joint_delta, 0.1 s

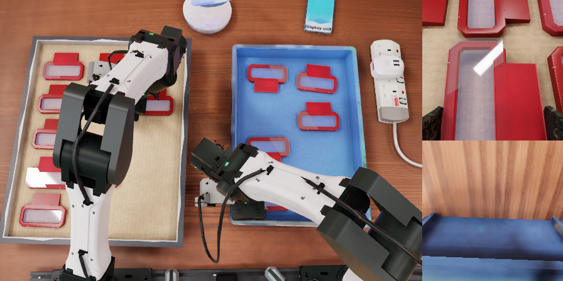R joints 52 104 57 -50 5 -38, 176 -56 17, -1 -16 -99, 100 -1 -1, 60. L joints -18 132 96 -67 -42 -108, 402 245 49, 3 69 -72, 100 -7 -2, 71. Camera 35 22 888, 30 0 -95, -1 -100 -1

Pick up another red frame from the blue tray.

R500502499503500500471 L500500500500501500512
